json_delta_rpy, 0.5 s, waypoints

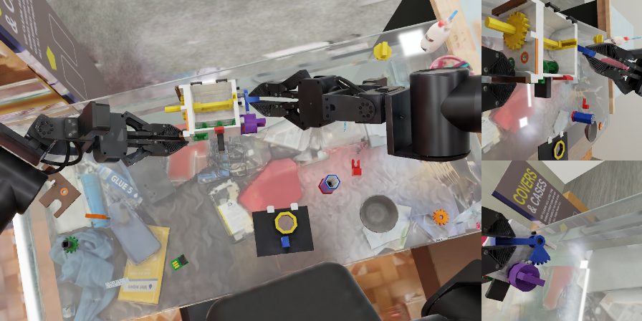R 443 -79 111, 41 66 -63, -88 12 -45, 10. L 412 85 63, -12 -86 -50, -99 14 0, 7. Camera 167 23 961, 20 -5 -98, -24 -97 0

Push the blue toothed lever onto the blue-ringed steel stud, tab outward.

{"right": {"position": {"x": 0.6, "y": 10.2, "z": 0.1}, "rotation": {"roll": 0.8, "pitch": 0.1, "yaw": -0.8}, "grip": 0.00}, "left": {"position": {"x": -0.3, "y": -0.2, "z": 0.0}, "grip": 0.00}}
